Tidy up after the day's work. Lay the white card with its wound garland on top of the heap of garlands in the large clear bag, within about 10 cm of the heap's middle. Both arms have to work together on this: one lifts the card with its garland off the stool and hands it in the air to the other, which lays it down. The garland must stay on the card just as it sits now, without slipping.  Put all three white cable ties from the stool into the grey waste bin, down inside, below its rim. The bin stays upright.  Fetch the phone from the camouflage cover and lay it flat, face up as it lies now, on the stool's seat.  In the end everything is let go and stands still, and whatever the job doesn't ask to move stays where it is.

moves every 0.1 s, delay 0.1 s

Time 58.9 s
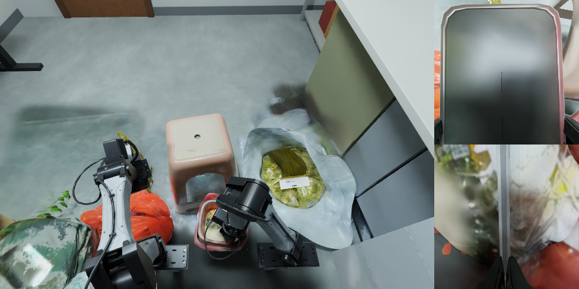C557 R518768305490599511578501563006 L431688342485589542593499537082

R496506504 L515494525501500502490
R496504504 L518495528501500502490
R496503504 L525497534501502502490
R496503504 L517497526
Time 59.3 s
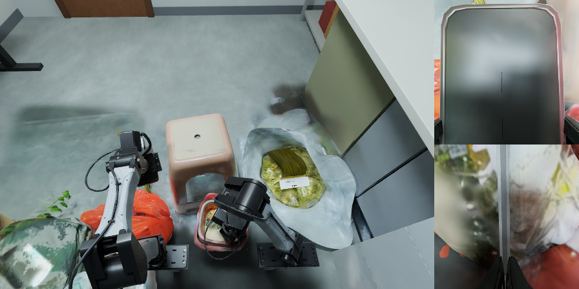C557 R518769305490599511578501563006 L439690350488590542595499530082

R496503504501501500512 L517497527502499502490
R497503503501501500512 L519497530502500503490
R499501502501501499507 L526498535502502502490
L518497527
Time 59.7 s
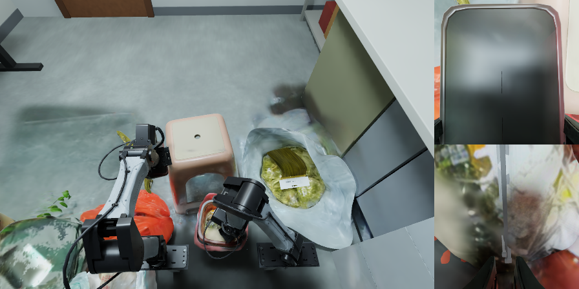C557 R517770306490599512578501562016 L448691358490590543597499525082

L518497528502500502490
L521497531502500503490
R501500498 L528499536502502503490
L520499528
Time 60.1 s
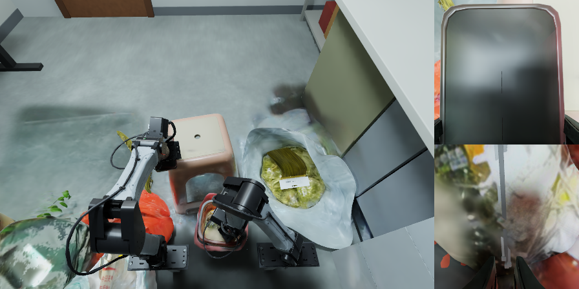C557 R517770307490599513579500562016 L456693365492590543598499520082

R500496499 L519499528502501502490
R500492500 L521498531503501502490
R499488501 L528500536503503502490
R495487503501499503500 L522500528
